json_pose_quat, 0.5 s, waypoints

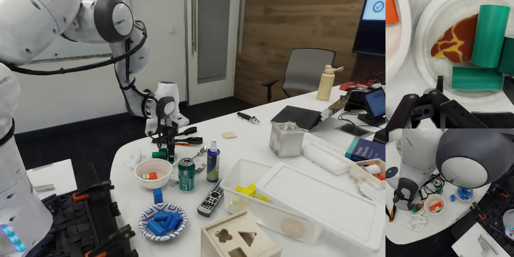R 540 344 29, -2 -1 -100, 42 91 -2, 77. Camera 142 -521 628, 46 77 -44, 86 -51 -1
{"arm": {"position": [0.540, 0.344, 0.029], "rotation": [0.010, -0.214, -0.977, 0.009], "gripper": 0.077}}

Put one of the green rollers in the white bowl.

{"arm": {"position": [0.542, 0.346, 0.026], "rotation": [0.004, -0.210, -0.978, 0.000]}}
